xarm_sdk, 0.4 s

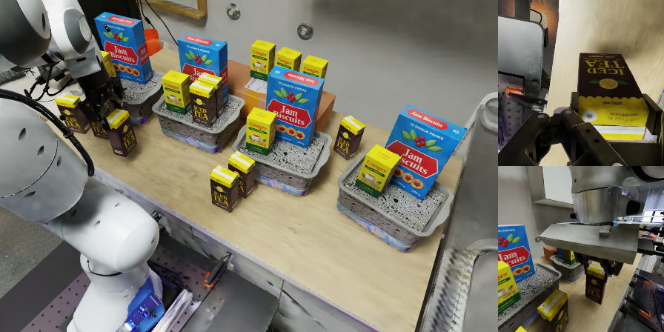R 298 301 151, 1 -20 -98, 98 17 -2, 62. Camera -161 -398 790, 59 34 -73, 52 -85 2
arm.set_servo_cartesian([297.7, 301.3, 151.2, -178.8, 11.3, 100.2])
arm.set_gripper_position(592)

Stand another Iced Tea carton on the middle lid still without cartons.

arm.set_servo_cartesian([303.7, 229.7, 204.7, -179.0, 11.2, 111.7])
arm.set_gripper_position(212)
